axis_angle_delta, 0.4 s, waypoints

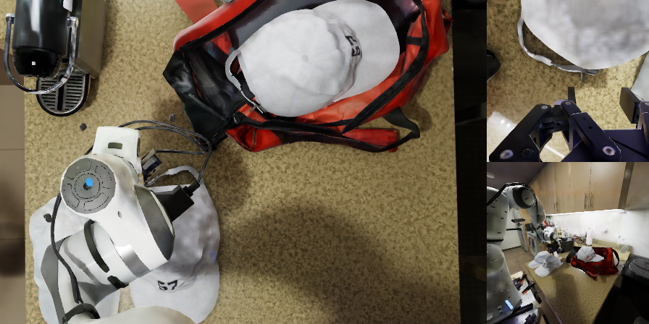R 508 209 79, 1 1 -100, -63 78 1, 52. Camera 510 9 1155, 3 0 -100, -2 -100 0

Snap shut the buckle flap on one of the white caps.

position: 1.2 0.3 -4.5; rotation: -0.14 0.02 0.99 4.4; gripper: 5.2
